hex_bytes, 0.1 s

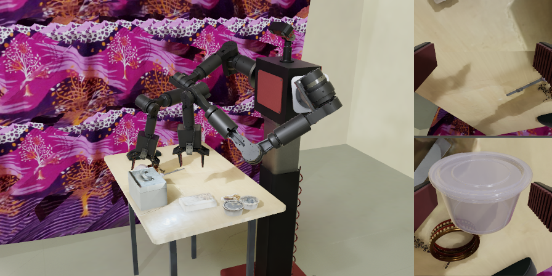R -320 846 1839, -24 94 23, -96 -26 9, 84. L -65 732 1650, 3 94 35, -100 0 9, 86. Camera 880, 0 34 94, 100 0 0

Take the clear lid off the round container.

8017FF814800800800151800800800800800800000
